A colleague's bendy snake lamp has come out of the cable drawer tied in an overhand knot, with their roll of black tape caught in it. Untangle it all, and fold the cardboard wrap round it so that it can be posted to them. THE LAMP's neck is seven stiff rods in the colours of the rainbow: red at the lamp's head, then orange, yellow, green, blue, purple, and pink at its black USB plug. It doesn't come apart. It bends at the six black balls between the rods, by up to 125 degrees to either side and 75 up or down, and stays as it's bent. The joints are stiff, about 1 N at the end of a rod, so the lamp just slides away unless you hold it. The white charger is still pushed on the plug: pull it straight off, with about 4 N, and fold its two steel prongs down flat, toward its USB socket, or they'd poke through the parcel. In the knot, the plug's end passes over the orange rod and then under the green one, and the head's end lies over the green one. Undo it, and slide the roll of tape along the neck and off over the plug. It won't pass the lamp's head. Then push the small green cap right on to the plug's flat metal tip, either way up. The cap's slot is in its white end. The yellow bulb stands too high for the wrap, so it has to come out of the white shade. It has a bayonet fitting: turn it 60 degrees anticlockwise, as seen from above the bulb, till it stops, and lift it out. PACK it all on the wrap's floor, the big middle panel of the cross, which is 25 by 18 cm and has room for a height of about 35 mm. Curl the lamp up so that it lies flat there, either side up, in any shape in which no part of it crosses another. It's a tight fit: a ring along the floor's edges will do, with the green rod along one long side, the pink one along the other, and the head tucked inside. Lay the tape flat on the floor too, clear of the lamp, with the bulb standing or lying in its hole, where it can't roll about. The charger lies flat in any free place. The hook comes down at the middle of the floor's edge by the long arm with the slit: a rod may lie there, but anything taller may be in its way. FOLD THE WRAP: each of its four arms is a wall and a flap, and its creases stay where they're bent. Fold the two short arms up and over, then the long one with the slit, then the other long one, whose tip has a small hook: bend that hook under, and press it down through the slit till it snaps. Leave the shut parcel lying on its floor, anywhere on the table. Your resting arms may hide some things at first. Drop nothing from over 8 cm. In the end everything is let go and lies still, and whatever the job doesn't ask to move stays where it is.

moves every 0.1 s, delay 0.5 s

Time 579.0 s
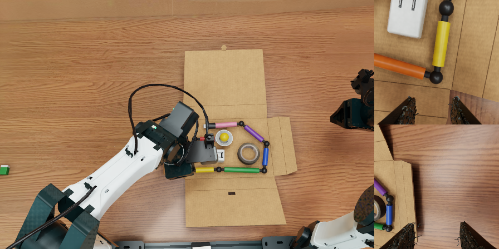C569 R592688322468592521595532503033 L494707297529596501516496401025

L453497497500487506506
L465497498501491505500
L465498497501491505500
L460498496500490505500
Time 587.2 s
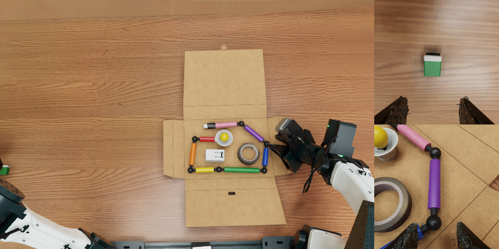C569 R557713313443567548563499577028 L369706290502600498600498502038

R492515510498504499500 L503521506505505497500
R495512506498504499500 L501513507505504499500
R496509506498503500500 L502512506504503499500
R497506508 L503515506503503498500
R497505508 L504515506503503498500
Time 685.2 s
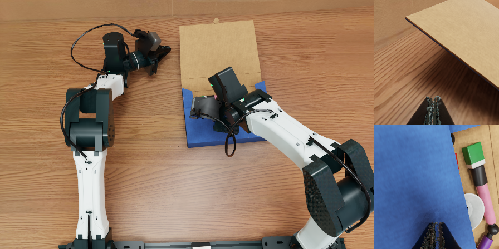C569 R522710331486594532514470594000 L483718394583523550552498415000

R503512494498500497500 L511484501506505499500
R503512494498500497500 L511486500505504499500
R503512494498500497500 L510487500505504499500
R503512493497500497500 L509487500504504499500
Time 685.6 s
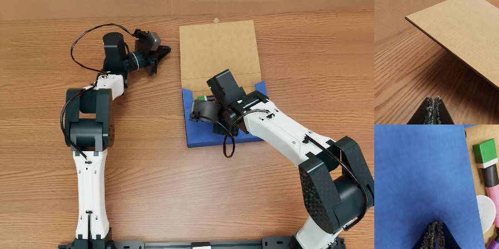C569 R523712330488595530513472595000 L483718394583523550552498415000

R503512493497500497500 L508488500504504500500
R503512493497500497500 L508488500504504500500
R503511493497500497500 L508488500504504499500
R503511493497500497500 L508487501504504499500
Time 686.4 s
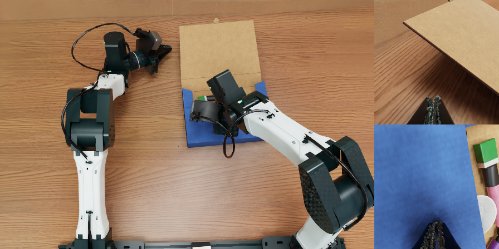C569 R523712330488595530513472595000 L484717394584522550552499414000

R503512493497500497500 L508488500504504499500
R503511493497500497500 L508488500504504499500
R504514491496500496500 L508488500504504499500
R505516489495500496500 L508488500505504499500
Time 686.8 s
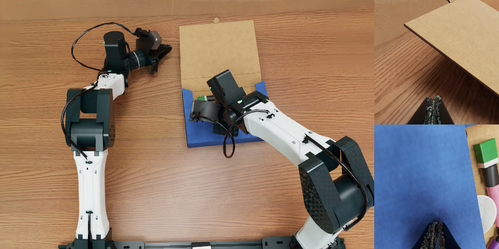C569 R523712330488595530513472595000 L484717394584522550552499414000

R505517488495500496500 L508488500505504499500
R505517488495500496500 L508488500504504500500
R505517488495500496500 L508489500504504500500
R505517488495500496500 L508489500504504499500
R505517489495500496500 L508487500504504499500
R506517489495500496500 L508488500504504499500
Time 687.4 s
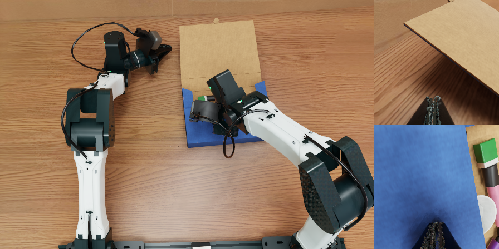C569 R523712330488595530513472595000 L484717394584522550552499414000

R506517489495500497500 L508488500505504499500
R506517489494500497500 L508488500505504499500
R506517489494500497500 L508488500504504500500
R506517489495500497500 L508489499504504500500
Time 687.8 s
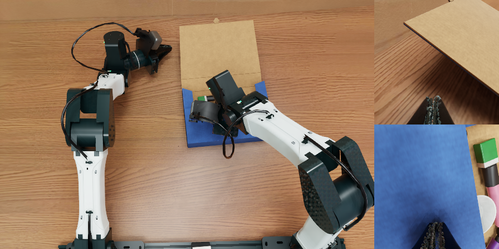C569 R523712330488595530513471595000 L484717394584522550552499414000

R506517489494500497500 L508489500504504499500
R506517489494500497500 L508488500504504499500
R506517489494500497500 L508488500504504499500
R506517489494500497500 L508488500504504499500
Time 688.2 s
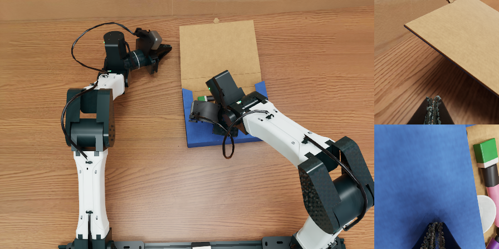C569 R523712330489595530513471595000 L484717394584522550552499414000

R506516489495500497500 L508488500505504499500
R506516489495500497500 L508488500505504499500
R506517489494500497500 L508488500504504499500
R506517489494500497500 L508489499504504500500
R506517489494500497500 L508489499504504500500
R506516489495500497500 L508489499504504499500
R506517489495500497500 L508489500503504499500
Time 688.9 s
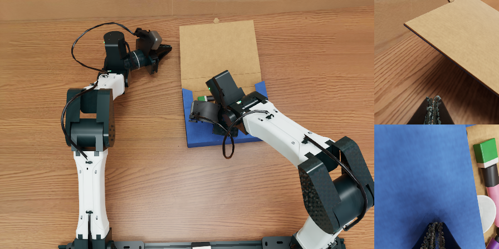C569 R523712330489595530513471595000 L484717394584522550552499414000

R506517489494500497500 L508489499503504499500
R506517489494500497500 L508489500504504500500
R506517489494500497500 L508489500504504500500
R506517489494500497500 L508489500504504499500
R506517489494500497500 L508488500504504499500
R506517489494500497500 L508488500504504499500
R506516489494500497500 L511487499505505499500
R506516489494500497500 L514485499505507499500
R506517489494500497500 L518485501506507499500
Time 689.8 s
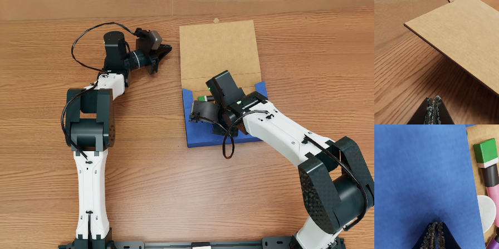C569 R523712330489595530513471595000 L484717394584522550552499414000

R506517489494500497500 L521486503506506499500
R506517489494500497500 L525490504505506499500
R506517489494500497500 L528493505504506499500
R506516489494500497500 L526494506505506499500
R506517489494500497500 L524495506505505500500
R506516489495500497500 L519491503508506501500
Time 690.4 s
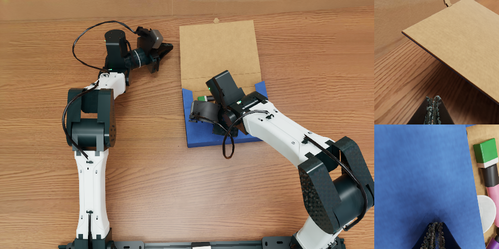C569 R523712330489595530513471595000 L485715395584521549550500414000

R506516489494500497500 L516486499511508501500
R506517489494500497500 L514477497517511502500
R506517489494500497500 L516472495521513503500
R506517489494500497500 L518462493526515504500
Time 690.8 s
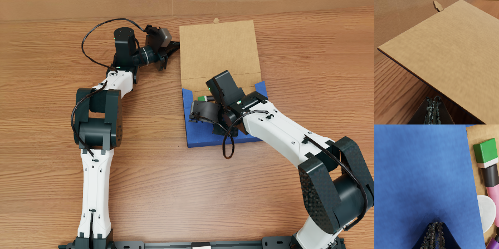C569 R523712330489595530513471595000 L492716397586520546547503412000

R505517489494500497500 L519455492529516504500
R505517489494500497500 L520455488530517504500
R505516489494500497500 L521457485530517504500
R505517489494500497500 L522461480529517504500
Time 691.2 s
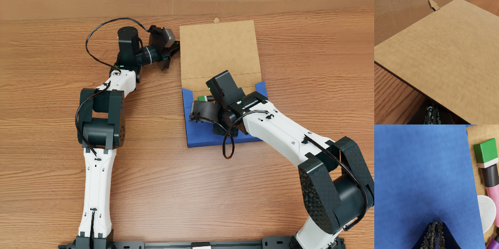C569 R523712330489595530513471595000 L494716398587519545544509411000

R505517489494500497500 L523462477530518503500
R505516489494500497500 L524462472530518503500
R505516489494500497500 L524463467530519503500
R504517489494500497500 L523461464530519503500
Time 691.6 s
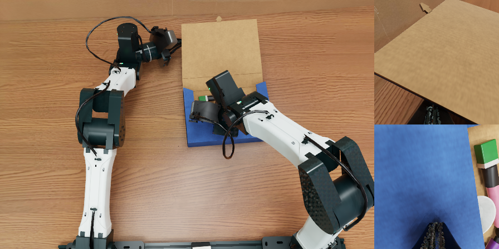C569 R523712330489595531513471595000 L495712398590516541536528411000

R504516489494500497500 L521457464532518502500
R505516489494500497500 L519455463533518501500
R505517489494500497500 L519458462533518501500
R504516489494500497500 L519464460530518501500
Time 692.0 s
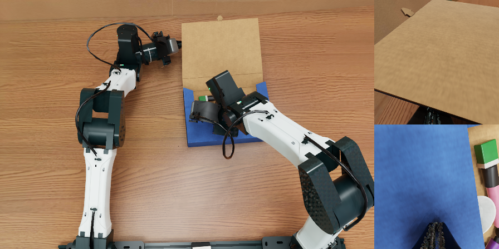C569 R523712330489595531513471595000 L496711396592513536526548416000

R504516489494500497500 L518469460528517502500
R504516489494500497500 L518472459523515503500
R504516489494500497500 L518472460521512504500
R504516489494500497500 L519465460518511506500
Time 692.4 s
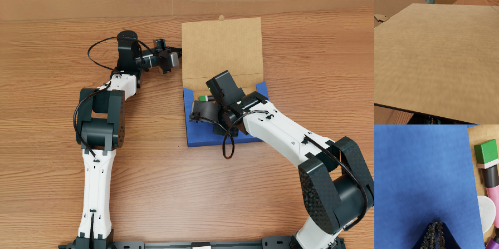C569 R523712330489595531513471595000 L498709390595509531517568428000

R504516490494500498500 L520461460515509507500
R504516490495500498500 L521457460516509507500
R504516489494500497500 L521457462515509506500
R505517489494500497500 L521460469514510503500
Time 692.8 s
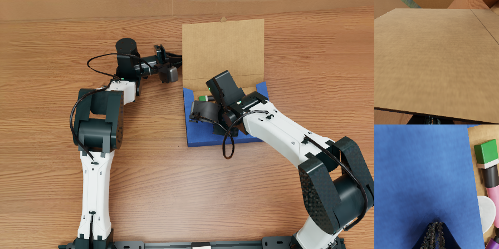C569 R523712330489595531513471595000 L498708383596508526510580441000

R505516489494500497500 L522461472514510502500
R504517489494500497500 L521463471511510502500
R504516489494500497500 L521466473510510501500
R504517489494500497500 L521466476510510499500
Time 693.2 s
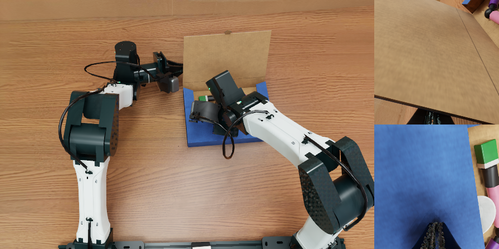C569 R523712330489595531513471595000 L498706374595517527502581442000

R504516489494500498500 L521469478509510498500
R504516489494500497500 L520471480507510498500
R504516489494500497500 L520471482506511497500
R505517489494500497500 L520471482506511496500
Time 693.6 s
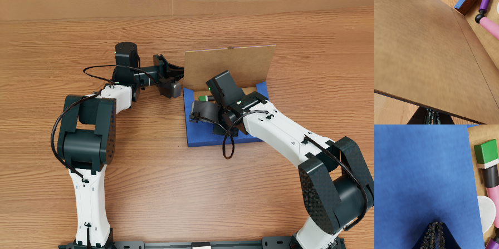C569 R523712330489595531513471595000 L498704370593523528496583445000

R504517489494500497500 L520471482506511496500
R504517489494500497500 L519473484505510496500
R504516489494500497500 L518474486505509496500
R504516489494500497500 L516476488504508496500
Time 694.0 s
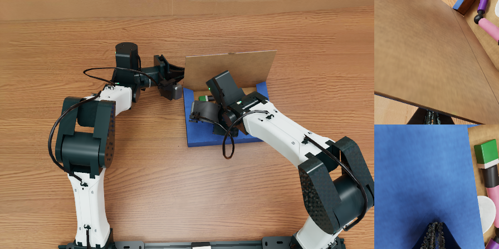C569 R523712330489595531513471595000 L498702369592524529494585448000

R504516489494500497500 L515477491504508497500
R504516489494500498500 L515479492503507497500
R504516489494500498500 L515479492503507497500
R504517489494500497500 L515479492503507497500
R505517489494500497500 L514479492503507497500
R504516489494500497500 L515479492504507497500
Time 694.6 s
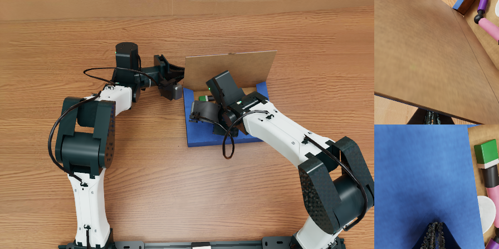C569 R523712330489595531513471595000 L498702369592524529494585448000

R504516489494500497500 L515479492504507497500
R504516489494500497500 L515479492503507497500
R504516489494500498500 L514479492503507497500
R504516489494500498500 L514479492504507497500
R504517489494500497500 L515479492504507497500
R504516489494500497500 L515479492504507497500
R505516489494500497500 L515479492503507497500
R504517489494500497500 L515479492504507497500
R504516489494500498500 L514479492504507497500
R504516489494500497500 L515479492504507497500
R505517489494500497500 L515479492504507497500
R504517489494500497500 L514479492504507497500
R504517489494500497500 L515479492503507497500
R504517489494500497500 L515479492504507497500
R505516489494500497500 L515479492504507497500
R504517489494500497500 L515479492504507497500
R504516489494500497500 L514479492504507497500
R504516489494500497500 L514479492504507497500
R505517489494500497500 L514479492503507497500
R504516489494500498500 L514479492503507497500
R504517489494500497500 L514479492504507497500
R501503494497501499500 L512482494503506497500
R498489499500502501500 L510485497503505498500
R494475505503502503500 L508488499503504498500
R493474507504502504500 L507488499503504498500
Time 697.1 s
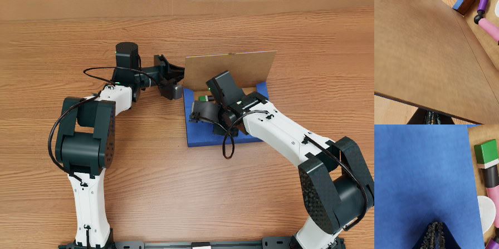C569 R523712330489595531513471595000 L498702369592524529494585447000

R492465509508504506500 L497486503503501499500
R492456510510506508500 L489483507504498499500
R495454509512509509500 L475480505503493499500
R498458508512512509500 L463478503502489500500
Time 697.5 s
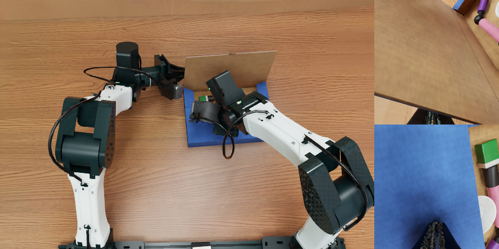C569 R523712329490595530513472595000 L499702369593524529494585448000

R498469506509511507500 L464479502501490500500
R501475505509513507500 L464480499497489500500
R503477506510515508500 L466484492491488499500
R504474507512518510500 L470487487484488498500
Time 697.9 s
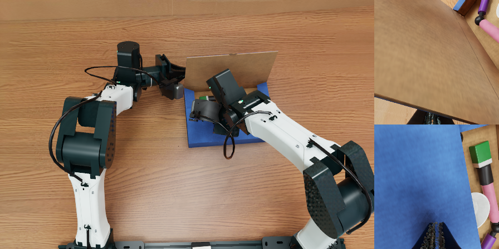C569 R523708329489594532516470594000 L499702369593524529494585448000

R504471508513519511500 L474486487481489498500
R504471507512519512500 L480484486481490497500
R505471507512520513500 L482482486482490497500
R505470508512520514500 L482481485481490497500
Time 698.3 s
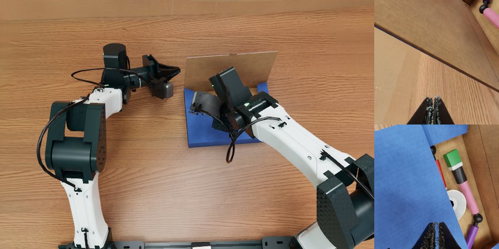C569 R522701331486590541526464589000 L490700368590526536499583444000

R505469508512520515500 L481480485481490497500
R505468508513519517500 L482480486482489497500
R506467507513519517500 L482480486483489497500
R506467507512519518500 L482482484482489497500
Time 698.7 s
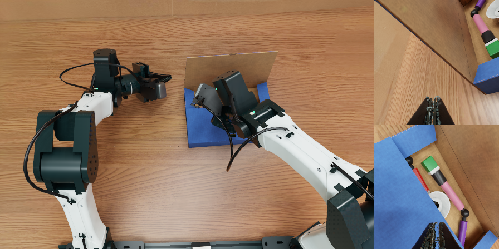C569 R522696333485583553544457579000 L484701362587533538506567426000

R505466507512518519500 L482482484481489497500
R506467507512518520500 L482482484482490497500
R506468506512517520500 L483482485482490497500
R506468506511517520500 L483480488484490498500
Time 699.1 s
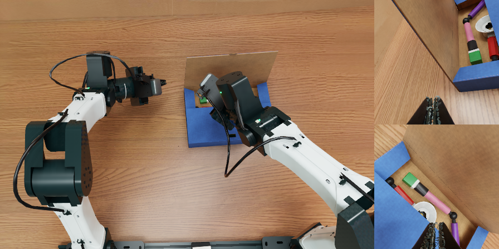C569 R522689337484574566562456565000 L480699355584540536515546413000

R506468505511516521500 L483477490486489498500
R506467506511516522500 L484475495490490498500
R507467505511515522500 L486474498493492498500
R507468505511515522500 L489477502498494499500
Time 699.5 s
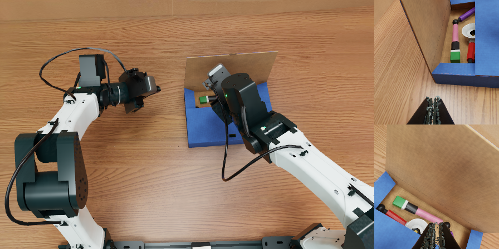C569 R521681340483562577578462549000 L477697347582547532525521405000

R507469504511514522500 L491480504502496500500
R507469504511514523500 L493481505504497500500
R507471504510512522500 L493481505505498500500
R506476502508510517500 L493481506505498500500
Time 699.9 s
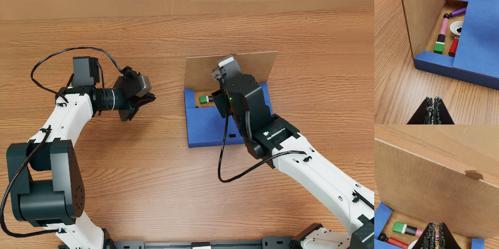C569 R521674344483550585590473533000 L474696340581552528534499406000

R505482503504507510500 L493481506506498500500
R504486505503505506500 L493481506506498500500
R503486508503503504500 L493481506506499500500
R502486511503503503500 L493481506506499500500
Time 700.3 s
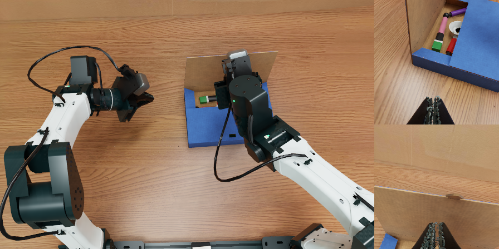C569 R521666347485537592597490520000 L473696339580553528536494407000

R501485513502502503500 L493481506506499500500
R500483514503502503500 L493482506506499500500
R500481513503502503500 L493483506506499500500
R502484511503502503500 L494482506507499500500
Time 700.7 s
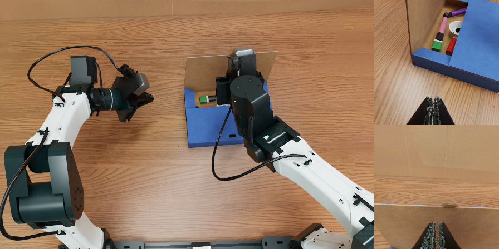C569 R522664348487533593599497515000 L473696339580553527536493407000

R503485509503502503500 L494483506506499500500
R504485507503502503500 L493483505506499500500
R503485507503502503500 L494483506506499500500
R503485507503502503500 L494483506506499500500
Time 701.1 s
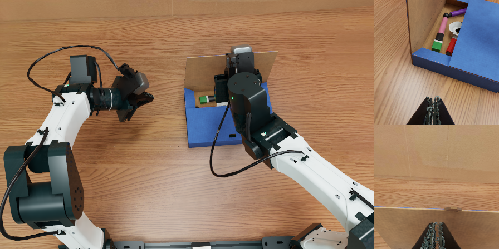C569 R521664350487534593599497515000 L473695339580553527536493407000

R503485507503502503500 L494483506506499500500
R503485507503502503500 L493483505506499500500
R503485507503502503500 L494483505506499500500
R503487506502501503500 L495484504506499500500
R502492503 L496486504505499500500
R501497501 L496487504505499500500
L496487504505499500500
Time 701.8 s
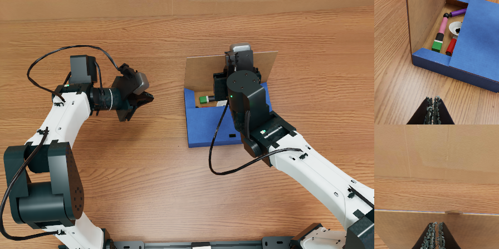C569 R521664350487533593599497515000 L473695339580553528537493407000

L496488503505499500500
L496488503505499500500
L496488503504499500500
L496489503504499500500
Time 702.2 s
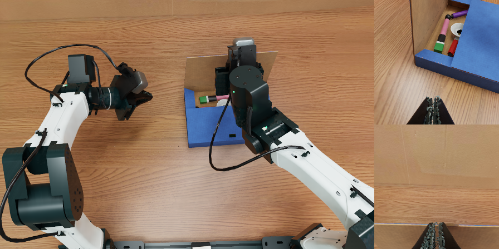C569 R521660352488531594599498513000 L472694339580553529537494407000

L496489503504499500500
L496489503504499500500
L496489503504499500500
L496489503504499500500
